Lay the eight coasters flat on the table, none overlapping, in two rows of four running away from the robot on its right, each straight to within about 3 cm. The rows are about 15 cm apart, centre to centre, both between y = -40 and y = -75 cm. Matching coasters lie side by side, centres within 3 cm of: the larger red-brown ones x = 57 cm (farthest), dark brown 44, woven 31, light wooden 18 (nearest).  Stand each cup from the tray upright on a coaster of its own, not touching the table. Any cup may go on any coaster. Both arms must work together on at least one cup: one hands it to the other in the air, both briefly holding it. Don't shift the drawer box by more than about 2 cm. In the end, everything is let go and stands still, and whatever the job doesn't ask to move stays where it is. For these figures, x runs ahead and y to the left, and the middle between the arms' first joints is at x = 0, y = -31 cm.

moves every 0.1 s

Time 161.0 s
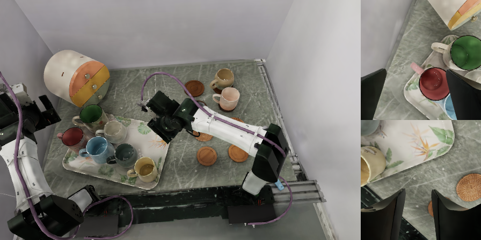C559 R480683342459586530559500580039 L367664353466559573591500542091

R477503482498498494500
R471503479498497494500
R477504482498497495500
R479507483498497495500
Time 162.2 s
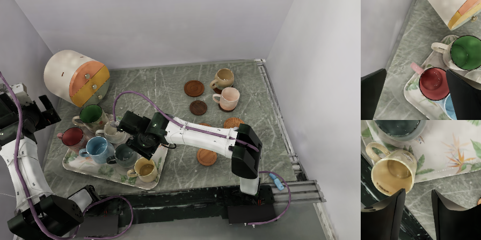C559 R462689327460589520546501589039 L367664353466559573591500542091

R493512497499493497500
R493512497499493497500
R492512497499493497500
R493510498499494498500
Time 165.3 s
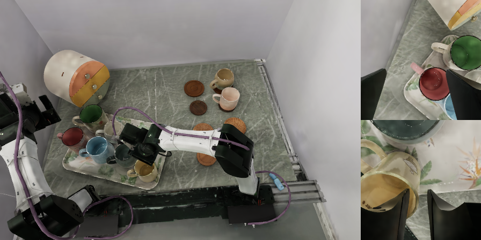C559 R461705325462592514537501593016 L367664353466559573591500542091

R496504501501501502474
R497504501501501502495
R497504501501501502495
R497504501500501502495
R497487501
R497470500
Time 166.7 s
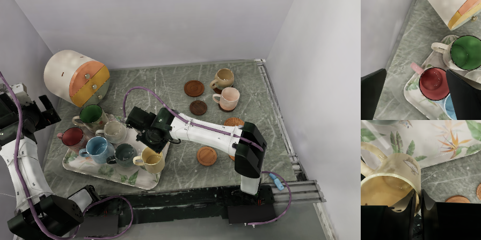C559 R473689331468593520555501583006 L367664353466559573591500542091

R538479516503511504495
R535481516503510504495
R536485516503509504495
R544487518502511504495
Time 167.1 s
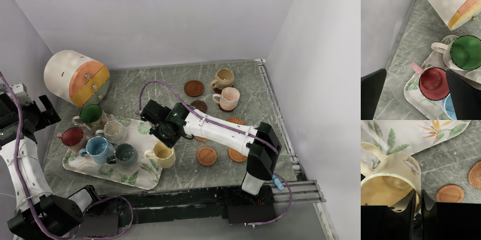C559 R485689335472593523563500578006 L367664353466559573591500542091

R534484517503509505495
R532482517504508506495
R532484517505507506495
R540488517504507505495
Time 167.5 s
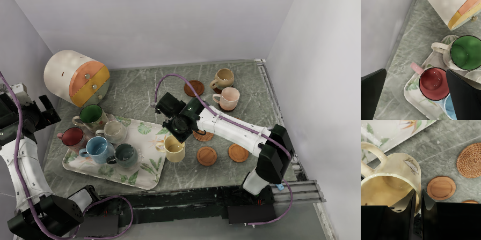C559 R496689340474593526571501571006 L367664353466559573591500542091

R533487516504506504495
R531486517504506505495
R531486517505506505495
R539489517504507504495
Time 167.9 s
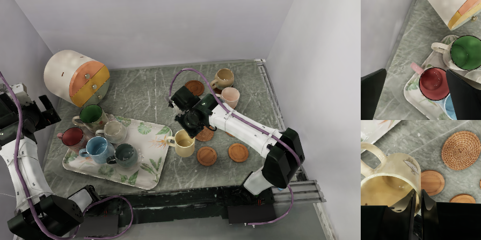C559 R507689345476593528576500565006 L367664353466559573591500542091

R532488515504506504495
R531487515505505504495
R531489514504504504495
R538491515503506504495
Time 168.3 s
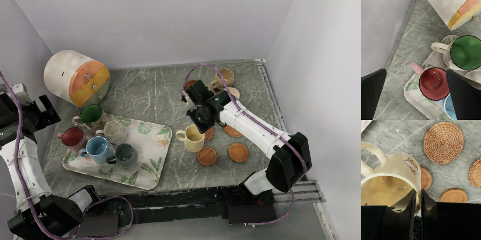C559 R517689350478593530581500558006 L367664353466559573591500542091

R532490514504505504495
R532489514504505503495
R531490513504504504495
R537490516504505504495
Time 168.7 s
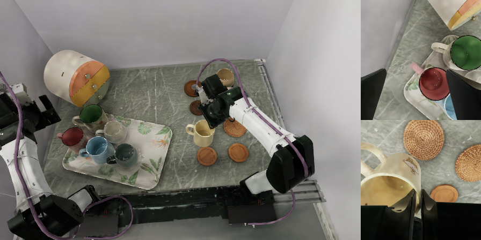C559 R528689355480593532586501551006 L367664353466559573591500542091

R531491513504505503495
R531490513505504503495
R531491513505504503495
R537491516505505503495
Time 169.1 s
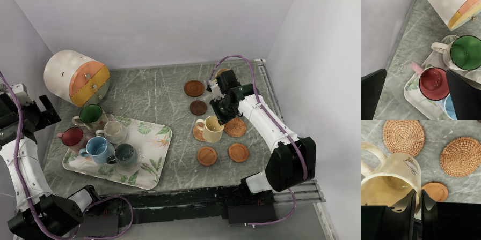C559 R539689359483593533590501544006 L367664353466559573591500542091

R531491515505505502495
R530492516505504502495
R530493517505504503495
R537494521504506503495
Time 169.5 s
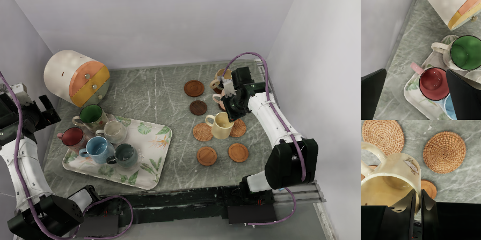C559 R550690363485592535593501537006 L367664353466559573591500542091

R530493519504505502495
R529494522505505502495
R529492523506505502495
R535493526507507502495
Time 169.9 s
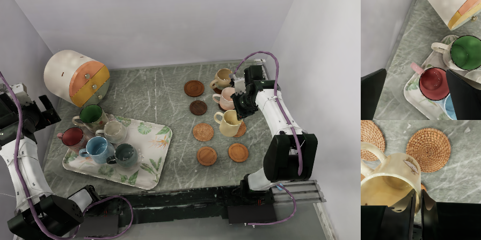C559 R560692366488593534596502529006 L367664353466559573591500542091

R534502525507511501495
R524508521507512501495
R514511517506511501495
R510513512505511501495
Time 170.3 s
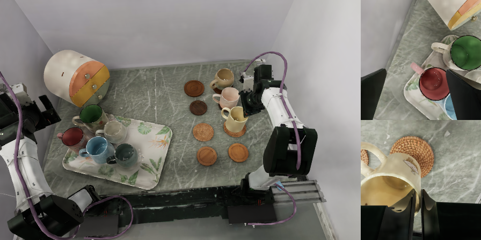C559 R567696371491592538598501520006 L367664353466559573591500542091

R508513509503509501495
R507511508504507500495
R506507507504505500495
R506506507504504500495
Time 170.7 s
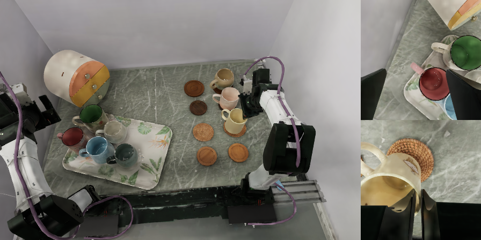C559 R567701371492592538599501516006 L367664353466559573591500542091

R505505506504504500495
R505505506503504500495
R505506505503504500495
R505503505503503500495
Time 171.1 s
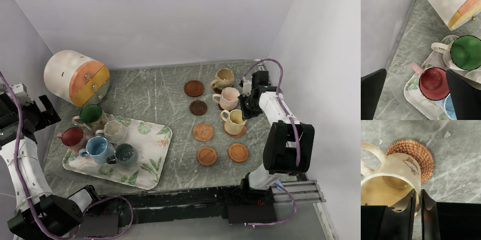C559 R568704372493592539599501515006 L367664353466559573591500542091

R504501505503503500495
R504498506503503500495
R504497506503503500495
R504497505503503501495
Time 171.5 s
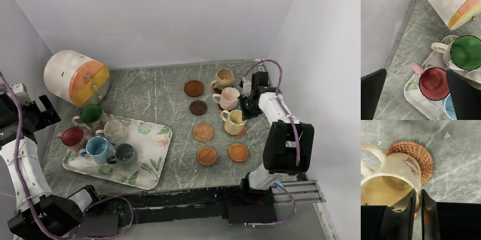C559 R568704372493592539599501515006 L367664353466559573591500542091

R504497504502503501495
R504497504502502501495
R503497503
R501497502
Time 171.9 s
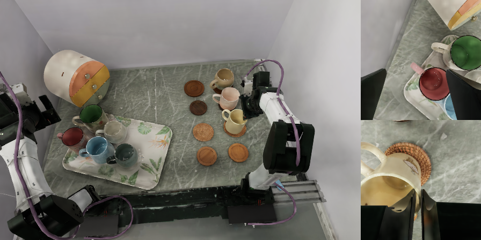C559 R569704372494591540599501513006 L367664353466559573591500542091

R499497502
R499497502
R499497502
R499497502
R499497502
R499497502
R499498501
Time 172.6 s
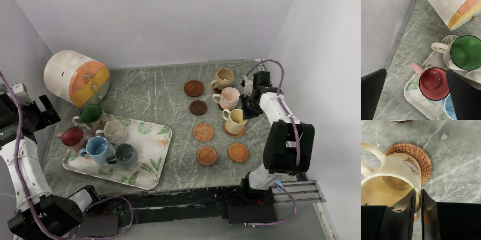C559 R569704372493591541599502513006 L367664353466559573591500542091

R500498501
R500498501
R500498501
R500498501
R500498501
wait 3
R500504500
R500510500
R500510500
R500510499
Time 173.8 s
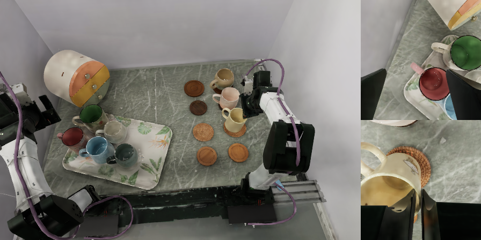C559 R569703374493590543599501513006 L367664353466559573591500542091

R500511496499500500529
R499511494498500500529
R499511493497500500525
R500509492496501499500
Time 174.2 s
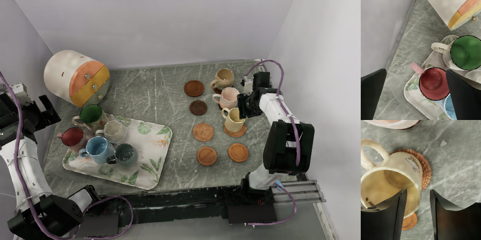C559 R568705374493590544599502513034 L367664353466559573591500542091

R501507493497501499500
R501505495
R501504496
R501485498500497499500
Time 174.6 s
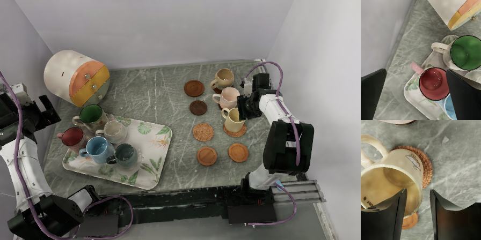C559 R568706373492590542599502513034 L367664353466559573591500542091

R501467498501494499500
R501448498503491498500
R501433500505488498500
R486440495506487498500
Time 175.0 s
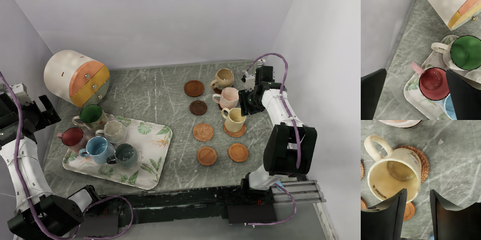C559 R569694375492589545598500518034 L367664353466559573591500542091

R471456487504487499500
R458473481501488500500
R450484481500488500500
R451489482501490499500
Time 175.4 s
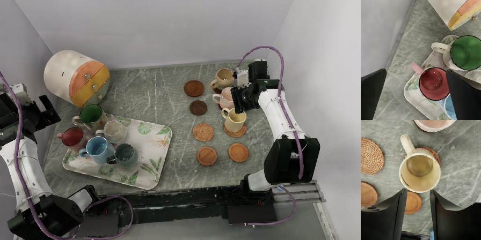C559 R557686372486587547595499531034 L367664353466559573591500542091

R454493483502493499500
R467495485501496499500
R468496488502497499500
R467496490503497499500
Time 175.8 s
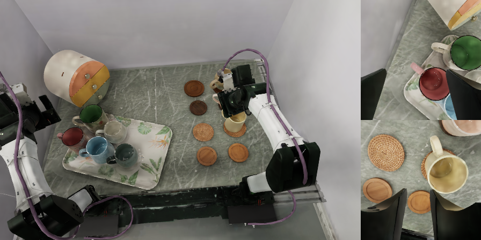C559 R545686367483587546592498539034 L367664353466559573591500542091

R460496489504495498500
R466494492504496499500
R467492495506497499500
R467493495506497500500
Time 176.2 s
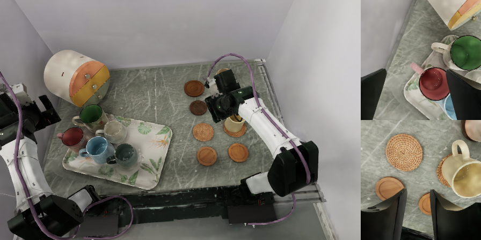C559 R533686363480587545589497546034 L367664353466559573591500542091

R461493494507496499500
R466493495506496500500
R467493496506497500500
R466494497506498500500
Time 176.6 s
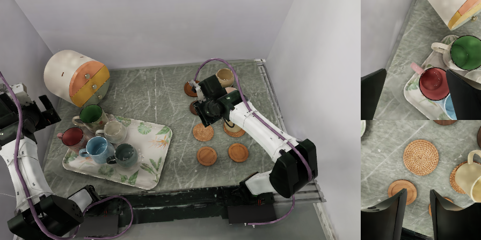C559 R522686359477586546586495552034 L367664353466559573591500542091

R460495497506497499500
R464495498505496499500
R464495501505497499500
R462491503506497500500
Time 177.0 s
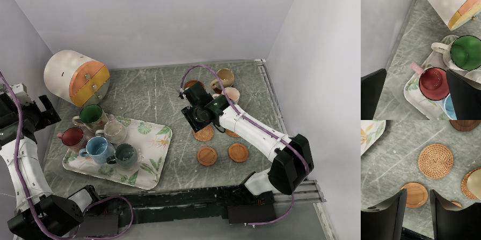C559 R511688355476586545582493557034 L367664353466559573591500542091

R455489502508496501500
R460489502507496501500
R461490502507497501500
R461490502507497501500
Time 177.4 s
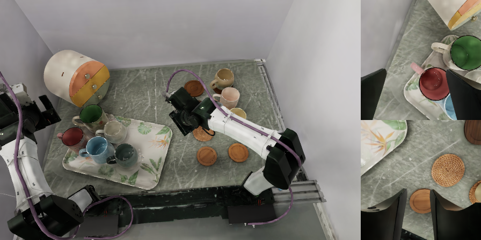C559 R499687353473585546578491562034 L367664353466559573591500542091

R453489501507496501500
R460490500506496501500
R460490501506496501505
R461491500507497501505
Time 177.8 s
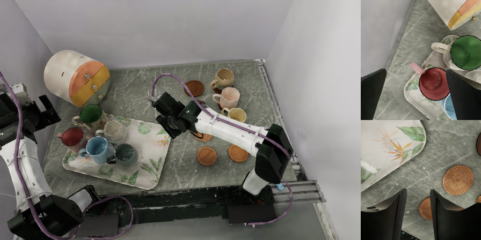C559 R488687350470584546573489567037 L367664353466559573591500542091

R453490499507495501500
R460491498506496501500
R460492499506496501500
R460491499506496501500
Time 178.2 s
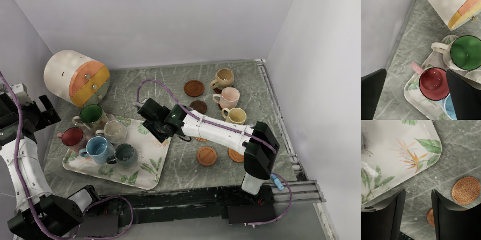C559 R476687347467582547569487571039 L367664353466559573591500542091

R453490498507495501500
R460492498506496501500
R462494496506496500500
R462494497506496500500
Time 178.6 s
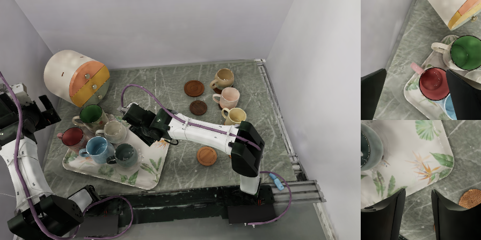C559 R464687345464581547564485575039 L367664353466559573591500542091

R455492496506494500500
R464494496505495499500
R466498494505494498500
R471501495505494497500
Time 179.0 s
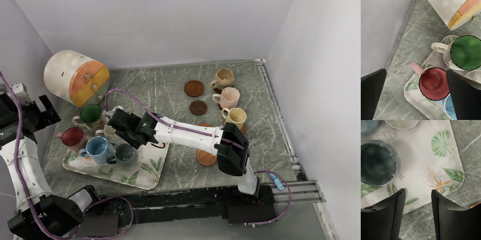C559 R451687342460579547560484578039 L367664353466559573591500542091

R469502496506494497500
R472502495506493497500
R479505496506492497500
R486505498506492497500
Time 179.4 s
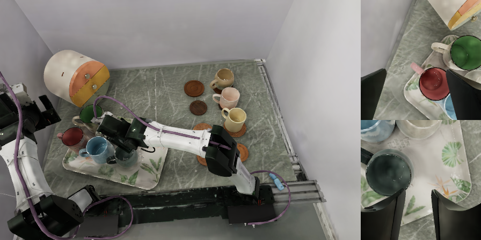C559 R443690340458579546555481582039 L367664353466559573591500542091

R488504501507492498500
R487504502507492499500
R488507501506492499500
R489510500505492498500
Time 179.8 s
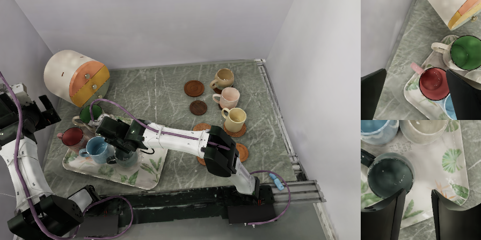C559 R441691340455577546550479584039 L367664353466559573591500542091

R490512499505492498500
R489511498505492498500
R490509497504493499500
R491506498503495499500
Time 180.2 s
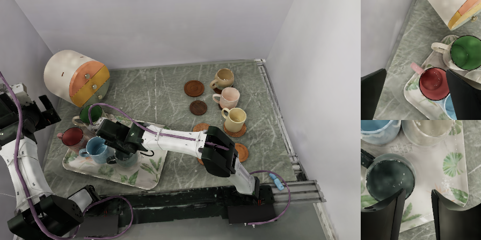C559 R440693340454576546546476586039 L367664353466559573591500542091

R492504498502496500500
R494503498502497500500
R494503498502497500500
R495503498502497499500
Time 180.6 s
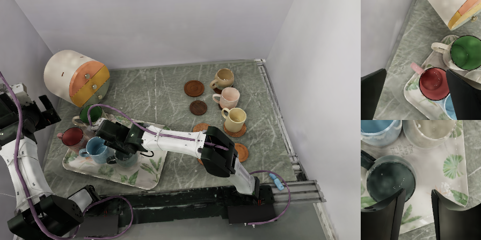C559 R439694340453575546545475586039 L367664353466559573591500542091

R496502498
R497502499
hold
R499498501
